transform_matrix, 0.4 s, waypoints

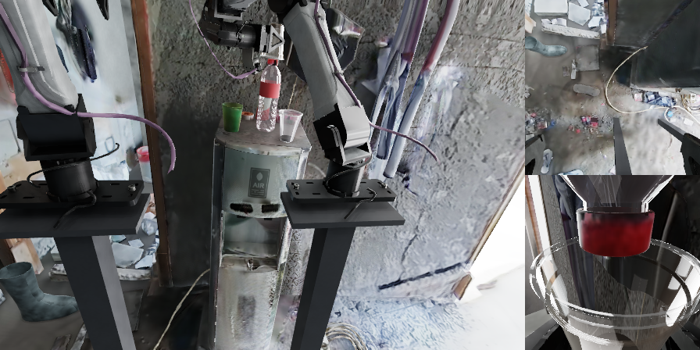R 466 -163 276, 49 -87 -4, 87 49 -1, 55. L 276 278 305, 45 0 -89, 3 -100 1, 90. Camera -415 -1 286, 88 -16 -46, -14 -99 7
right matrix: -0.026 0.872 0.488 0.466 0.037 0.489 -0.872 -0.163 -0.999 -0.005 -0.045 0.276; gripper: 0.055
left matrix: 0.894 0.031 0.447 0.276 0.034 -0.999 0.001 0.278 0.447 0.014 -0.895 0.305; gripper: 0.090

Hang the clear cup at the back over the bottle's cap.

right matrix: -0.020 0.872 0.489 0.467 0.039 0.489 -0.871 -0.164 -0.999 0.001 -0.044 0.249; gripper: 0.050
